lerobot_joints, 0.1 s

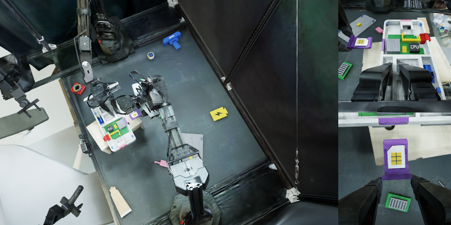R joints -8 24 -22 23 91 -101, -21 3 171, -39 -3 -92, -6 100 -1, 33. L joints -29 -6 37 71 27 -90, -124 49 161, 5 -81 -58, -100 -6 0, 7. Camera -40 -298 1037, 13 27 -95, 90 -44 0
{"right_j1.pos": -8.1, "right_j2.pos": 24.4, "right_j3.pos": -21.9, "right_j4.pos": 23.0, "right_j5.pos": 91.1, "right_j6.pos": -100.9, "right_grip.pos": 56, "left_j1.pos": -28.9, "left_j2.pos": -5.9, "left_j3.pos": 37.0, "left_j4.pos": 70.9, "left_j5.pos": 27.4, "left_j6.pos": -89.8, "left_grip.pos": 12}

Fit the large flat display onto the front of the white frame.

{"right_j1.pos": -8.1, "right_j2.pos": 24.4, "right_j3.pos": -21.9, "right_j4.pos": 23.0, "right_j5.pos": 91.1, "right_j6.pos": -100.9, "right_grip.pos": 0, "left_j1.pos": -28.6, "left_j2.pos": -5.3, "left_j3.pos": 36.0, "left_j4.pos": 71.3, "left_j5.pos": 27.3, "left_j6.pos": -89.6, "left_grip.pos": 0}
